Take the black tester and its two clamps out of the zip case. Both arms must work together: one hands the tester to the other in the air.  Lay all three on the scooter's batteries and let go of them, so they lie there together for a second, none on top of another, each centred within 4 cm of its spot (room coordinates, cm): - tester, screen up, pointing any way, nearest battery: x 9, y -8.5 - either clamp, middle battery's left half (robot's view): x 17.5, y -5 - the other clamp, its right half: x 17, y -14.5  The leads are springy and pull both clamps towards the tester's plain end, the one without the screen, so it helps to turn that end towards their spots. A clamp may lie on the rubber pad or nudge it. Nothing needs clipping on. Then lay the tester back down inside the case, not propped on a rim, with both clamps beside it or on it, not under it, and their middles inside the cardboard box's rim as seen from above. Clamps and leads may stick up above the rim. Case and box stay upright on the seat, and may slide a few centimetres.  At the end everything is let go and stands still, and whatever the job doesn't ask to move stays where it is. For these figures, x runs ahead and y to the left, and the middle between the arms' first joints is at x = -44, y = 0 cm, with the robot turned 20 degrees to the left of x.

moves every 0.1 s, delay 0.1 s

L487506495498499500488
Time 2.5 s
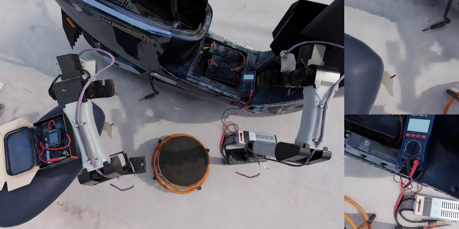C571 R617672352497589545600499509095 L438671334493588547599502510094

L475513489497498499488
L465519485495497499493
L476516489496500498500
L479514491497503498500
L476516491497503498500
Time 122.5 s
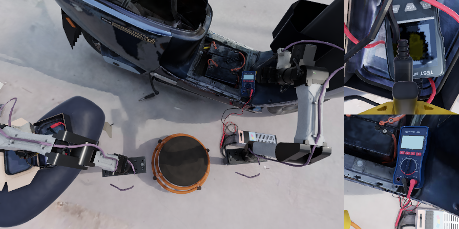C571 R618677360501586551600499501084 L379708280499600502585500552014

L491493511503534503500
L491494511503534503500
L491495511503534503500
L491495511503533503500
L491495512503534503500
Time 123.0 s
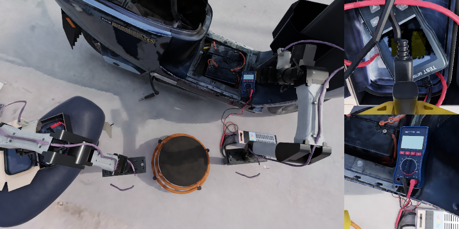C571 R618677360501586551600499501084 L379709282502600502598498519014

L490494512503534503500
L490495512503534503500
L490495511504533504500
L491495510503533503500
L491495511503533503500
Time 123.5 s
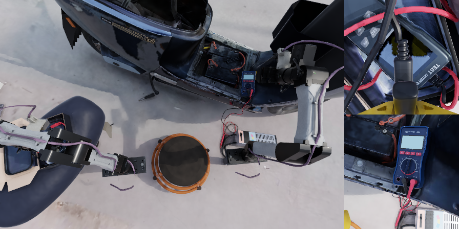C571 R618677360501586551600499501084 L378710284503600502599497483014

L491496511503534503500
L491497511503534503500
L491497510503533503500
L490503509503528503500
L490509508503523504500
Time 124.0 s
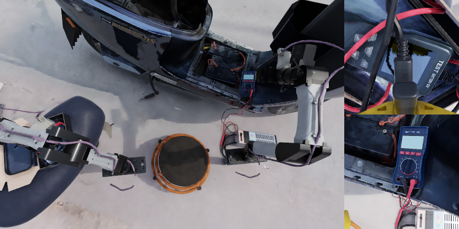C571 R618677360501586551600499501084 L377712287506600502587496451014

L490514507503517504500
L491517507503513504500
L489514507503510505500
L488508507503507505500
L488505507503506505500
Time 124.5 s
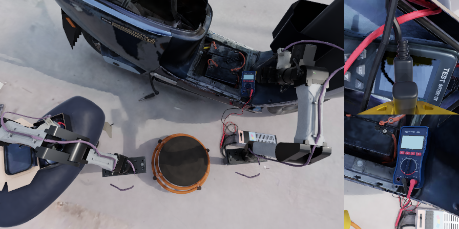C571 R618677360501586551600499501084 L378719287506600502580496441014

L488505507503506505500
L490507506502506504500
L490507506502506504500
L490507506502506504500
L490507505502506503500
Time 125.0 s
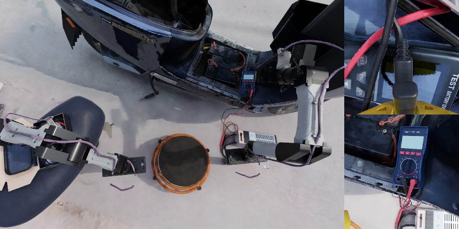C571 R618677360501586551600499501084 L377722288505600502579497439014

L490505505502505503500
L490503505502505503500
L491503505502504503500
L491502505502504503500
L491502505502504503500
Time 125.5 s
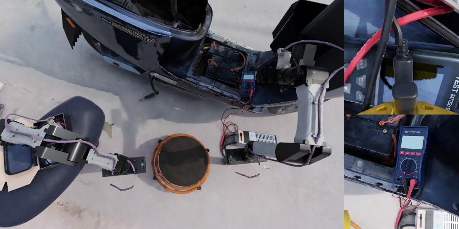C571 R618677360501586551600499501084 L377722288505600502578497438014

L490501505502504503500
L491501504502503503500
L492501504502502502500
L493499503
L494499503
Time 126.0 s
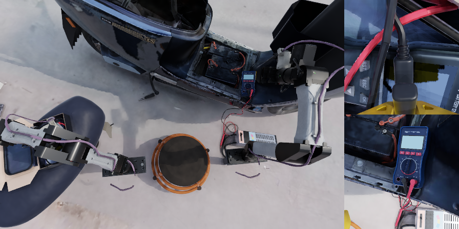C571 R618677360501586551600499501084 L376723289505600503576498435014

L495498502
L496498502
L497498501
L499498500
L500498500
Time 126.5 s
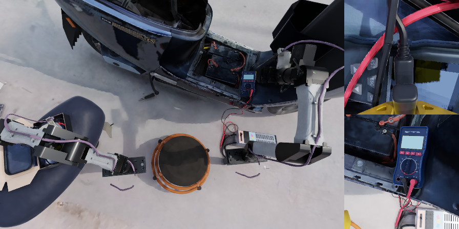C571 R618677360501586551600499501084 L375723289503600504576500435014

hold
hold
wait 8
L502500500499500500519
L501500500499500500519
L501500499500500500512
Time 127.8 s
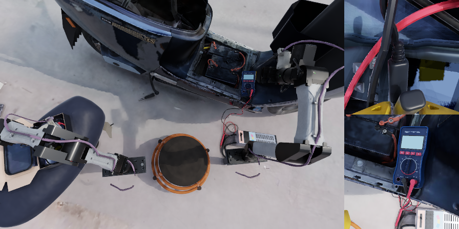C571 R618677360501586551600499501084 L374723289503600504576501435032

hold
hold
hold
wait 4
L501486500
L502473500
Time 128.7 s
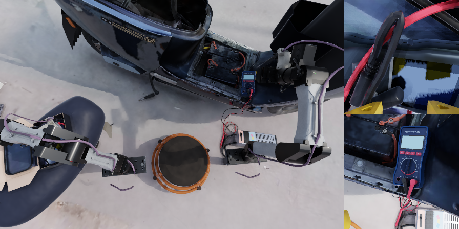C571 R618677360501586551600499501084 L375723289503600504576500435032

L501461500
L501455500
L505457498500498499506
L509462497501495497506
L510470497503490495500
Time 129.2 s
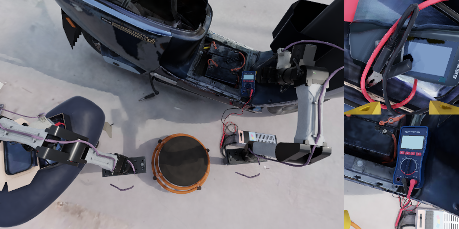C571 R618677360501586551600499501084 L372708290499600505576504436037

L510477497505485495500
L508482497507479495500
L506486497509476495500
L504484499510474496500
L502482500511474498500
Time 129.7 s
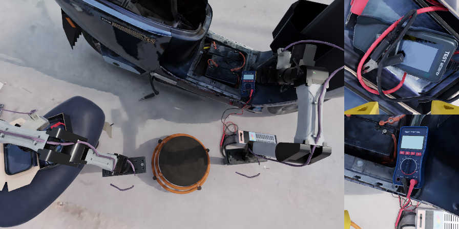C571 R618677360501586551600499501084 L374703288502599511589503454037

L502480501511473499500
L502479502511473499500
L501479502511473499500
L500481502512473499500
L499481502512473499500
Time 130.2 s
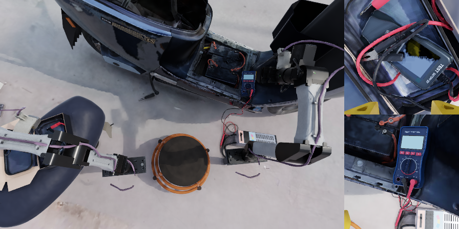C571 R618677360501586551600499501084 L375698287499598522599504484037

L499481502512473499500
L499482502512473499500
L498483502512473500500
L497484502512473500500
L496484502512473500500
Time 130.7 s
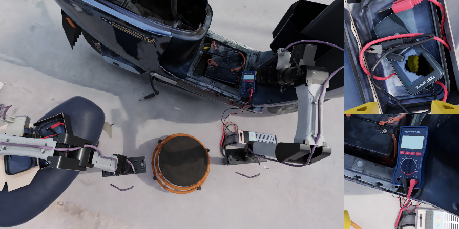C571 R618677360501586551600499501084 L376693285492595531599503517037

L495488503510481500500
L495492503507488501500
L495496503505494501500
L496497503503496501500
L496496502503497502500
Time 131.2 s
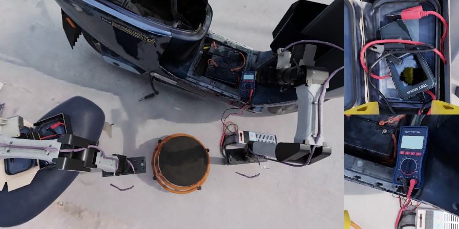C571 R618677360501586551600499501084 L376691286489593535595499532037

L496496502503498502500
L497496502502499502500
L498497501
L499498501
hold
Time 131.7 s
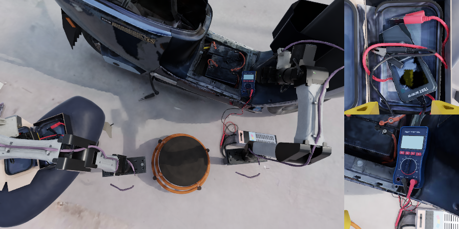C571 R618677360501586551600499501084 L375690286487592537594500533037

hold
hold
hold
hold
hold
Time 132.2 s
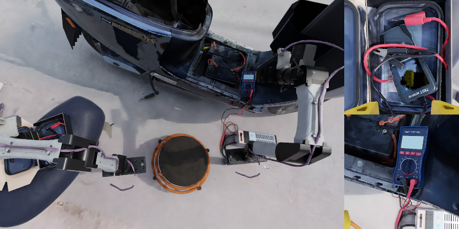C571 R618677360501586551600499501084 L375690286487592537594500534037

hold
hold
hold
hold
hold
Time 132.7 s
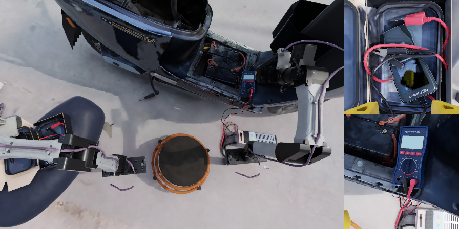C571 R618677360501586551600499501084 L375690286487592537594500534037

hold
hold
hold
hold
hold
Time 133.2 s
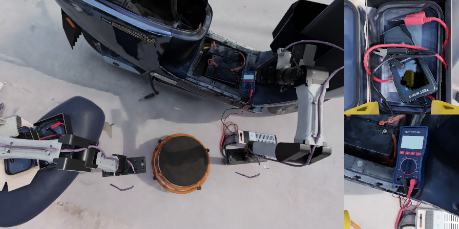C571 R618677360501586551600499501084 L375690286487592537594500534037

done
